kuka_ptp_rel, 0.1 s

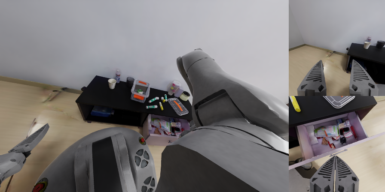R joints 51 -25 128 -156 -153 51 62, 42 -517 306, 13 -21 -97, -72 -70 6, 0. L joints 128 -3 -7 -163 -4 17 -5, 327 259 434, 92 1 -39, 1 -100 0, 119. Base. Head -31 47. Camera 44 -7 873, 56 -50 -66, -43 -86 28

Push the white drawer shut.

R: PTP_REL {A1 -1.18, A2 -2.47, A3 1.64, A4 2.50, A5 -0.59, A6 0.62, A7 -2.10}
